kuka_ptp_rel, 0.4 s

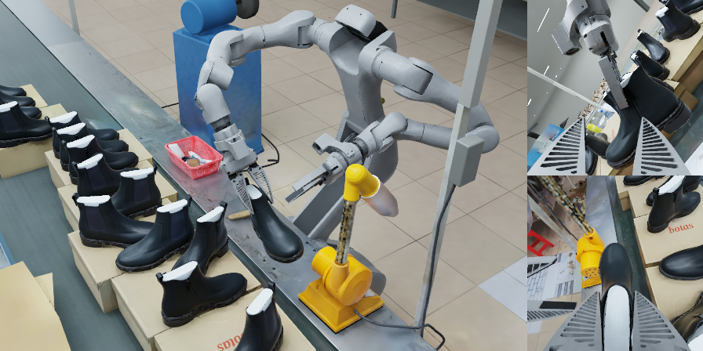R joints 18 -11 -82 -70 61 -61 47, 492 198 298, -13 58 -80, 96 -13 -25, 54. L joints 129 37 14 -167 50 49 5, 400 230 321, 98 5 -21, -15 -54 -83, 89. Camera 1226 1317 1312, -46 -69 -56, -83 55 0

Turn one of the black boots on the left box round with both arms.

R: PTP_REL {A1 1.15, A2 -11.52, A3 -5.47, A4 -20.54, A5 -13.90, A6 21.18, A7 0.57}
R: GRIP(13.9)
L: PTP_REL {A1 0.17, A2 -0.68, A3 -0.07, A4 0.16, A5 0.46, A6 -0.57, A7 -0.45}
L: GRIP(88.6)
